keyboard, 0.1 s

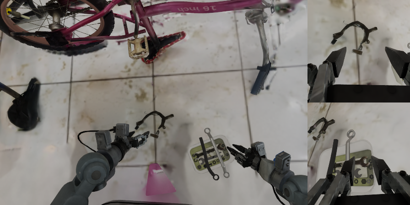R 211 994 41, -53 70 48, 85 42 33, 31. L -159 913 97, 33 83 45, 94 -35 -4, 68. Camera 1084, -11 97 23, 99 12 0

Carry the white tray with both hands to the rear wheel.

L> d8 f5 s6 k2 l1 x7
